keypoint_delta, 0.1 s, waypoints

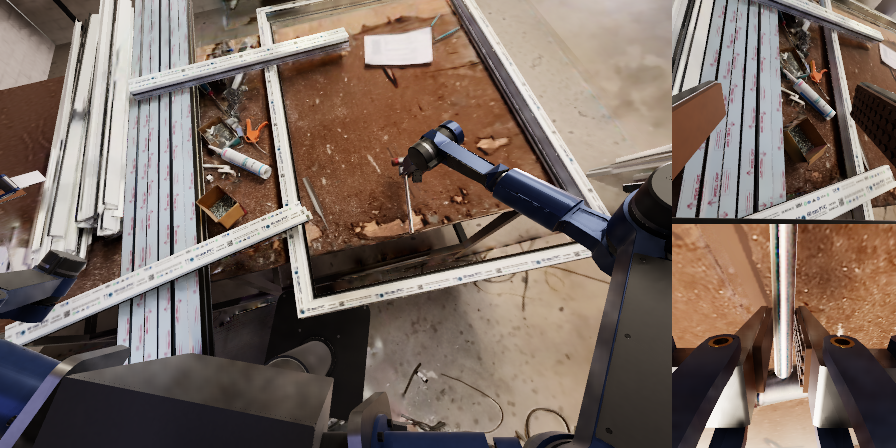R 187 795 479, -9 95 29, -99 -8 -7, 13. L -666 427 270, 11 62 78, 92 -36 16, 75. Camera 874, -7 93 35, 100 7 0

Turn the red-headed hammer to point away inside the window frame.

R503512516482498503509496514 L500500500501500500500499500
